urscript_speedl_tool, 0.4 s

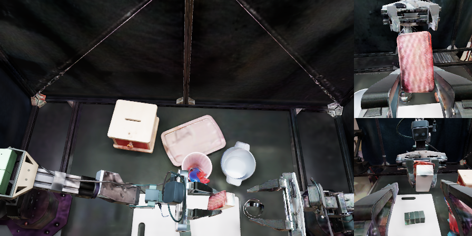R 182 741 132, -100 0 0, 0 0 100, 61. L 102 786 147, 100 5 -6, -6 0 -100, 35. Camera 1050, 0 90 45, 100 0 0

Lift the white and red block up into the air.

speedl(in_tool([0.000, 0.000, 0.000, 0.00, 0.00, 0.00]), a=5) # right
rq_move(0) # right
speedl(in_tool([0.008, 0.009, 0.023, 0.01, 0.06, 0.05]), a=5) # left
rq_move(255) # left
